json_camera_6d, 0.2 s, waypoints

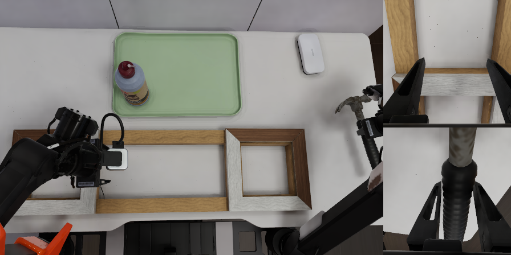R 481 11 845, -7 22 97, 97 -20 12, 33. L -204 93 742, 29 20 94, 2 98 -21, 68. Camera 873, 6 -21 -98
{"right": {"position": [0.481, 0.011, 0.845], "rotation": [-0.217, -0.955, 0.204, 0.973, -0.196, 0.118], "gripper": 0.033}, "left": {"position": [-0.204, 0.093, 0.742], "rotation": [0.956, -0.083, -0.282, 0.022, 0.977, -0.213], "gripper": 0.068}}

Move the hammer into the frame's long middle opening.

{"right": {"position": [0.480, 0.010, 0.834], "rotation": [-0.218, -0.957, 0.192, 0.974, -0.200, 0.106], "gripper": 0.000}, "left": {"position": [-0.204, 0.094, 0.742], "rotation": [0.956, -0.083, -0.282, 0.022, 0.977, -0.212], "gripper": 0.067}}
